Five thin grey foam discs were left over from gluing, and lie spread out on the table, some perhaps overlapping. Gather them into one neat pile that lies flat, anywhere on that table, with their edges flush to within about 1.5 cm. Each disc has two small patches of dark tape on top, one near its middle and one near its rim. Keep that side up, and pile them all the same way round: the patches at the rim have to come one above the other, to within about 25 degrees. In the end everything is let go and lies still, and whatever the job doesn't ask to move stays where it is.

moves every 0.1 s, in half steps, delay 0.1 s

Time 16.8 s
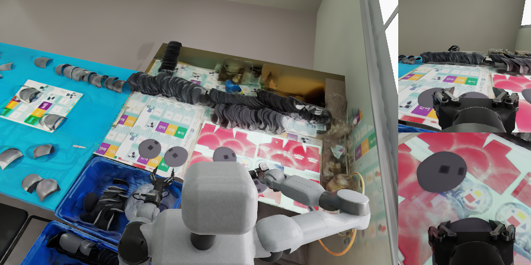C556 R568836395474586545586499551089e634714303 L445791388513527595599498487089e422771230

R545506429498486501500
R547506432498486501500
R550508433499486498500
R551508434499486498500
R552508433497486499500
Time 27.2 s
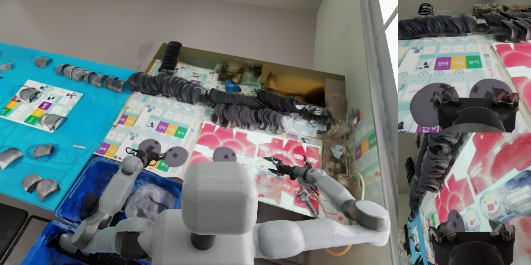C556 R592811402442557558541582460089e637705289 L431810431532567567590499457089e380760298

R525484494503512501500 L453564608480514513500
R506490498 L453564608480512510500
R499496503 L456568595482510509500
L457564585485506510500
L465558553488504508500
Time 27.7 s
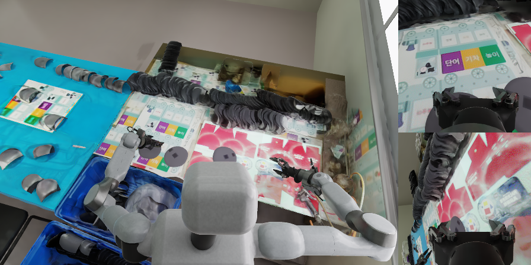C556 R595809401445556562538583459089e638707281 L422826456533579552584501446089e387752328

L477546531493502504500e538478556
L485528510
L494512502
hold
hold
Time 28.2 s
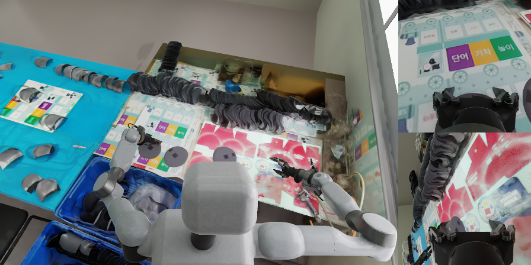C556 R595809401445556562538583459089e638707281 L419832460531581550584501446089e394749338

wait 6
L502504499
L502510499498504501500
L501512497
L497514499
L497514499
L499514498
